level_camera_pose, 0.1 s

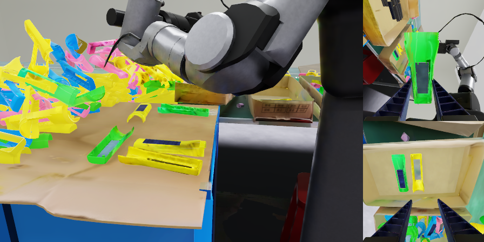R 396 137 1158, -2 100 1, 15 0 99, 55. L 90 36 823, 60 13 79, 4 -99 14, 42. Camera 261, 0 32 95, 100 0 0
R599534540498600501515500599055 L522509456560513579504401514042

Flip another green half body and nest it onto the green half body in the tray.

R599534540498600501515499599056 L517507455554503584500400503025
